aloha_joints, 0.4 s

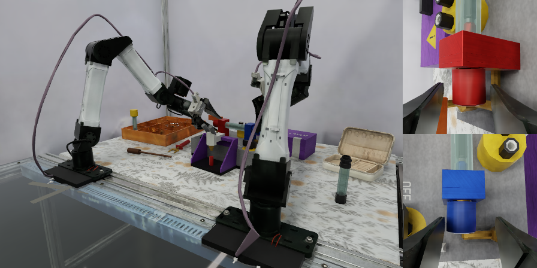R joints 7 104 76 -35 -51 -65, 393 -138 136, 20 81 -55, 98 -14 14, 51. L joints -21 105 53 24 45 77, 415 51 119, 35 -87 -35, -59 8 -80, 47. Camera -482 -471 350, 81 53 -26, 55 -84 -1
[-0.370, 1.831, 0.934, 0.416, 0.779, 1.345, 0.51, 0.130, 1.812, 1.325, -0.606, -0.893, -1.134, 0.55]

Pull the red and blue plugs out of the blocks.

[-0.370, 1.834, 0.934, 0.417, 0.779, 1.343, 0.53, 0.144, 1.828, 1.296, -0.574, -0.869, -1.128, 0.55]
